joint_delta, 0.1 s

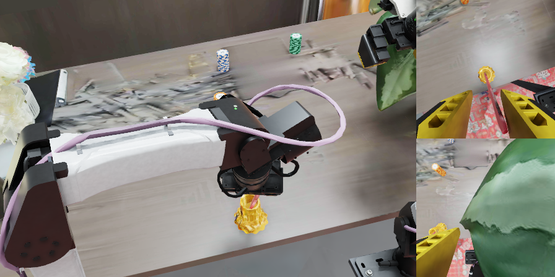R joints -12 77 97 -84 -6 -11, 271 -354 307, 45 0 -89, -1 -100 0, 94. L joints -77 100 88 -63 -26 -56, 156 -38 178, 48 -13 -87, -30 -96 -2, 44. Camera -242 72 701, 71 -7 -70, -19 -98 -9

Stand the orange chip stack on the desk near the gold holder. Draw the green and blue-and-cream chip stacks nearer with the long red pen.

L501500504500505499501
